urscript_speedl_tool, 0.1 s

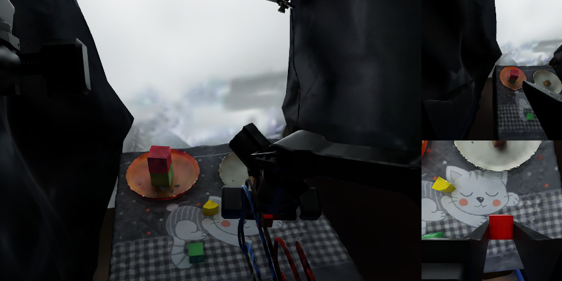R 114 540 441, 0 94 33, 100 0 -2, 26. L -243 199 384, -12 59 80, 99 0 15, 72. Camera 624, 0 61 79, 100 0 0

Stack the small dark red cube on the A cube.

speedl(in_tool([0.192, 0.032, -0.036, 0.05, -0.04, -0.28]), a=5) # right
rq_move(197) # right
speedl(in_tool([0.000, 0.000, 0.000, 0.00, 0.00, 0.00]), a=5) # left
rq_move(42) # left
